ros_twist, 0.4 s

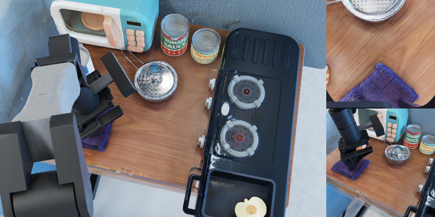R 283 117 23, 17 -18 -97, -73 -68 0, 61. Camera 8 -120 859, 38 9 -92, 22 -98 0

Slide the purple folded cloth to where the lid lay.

twist: {linear: {x: 0.023, y: -0.142, z: 0.000}, angular: {x: 0.01, y: 0.01, z: -0.01}}
gripper: {position: 0.061}
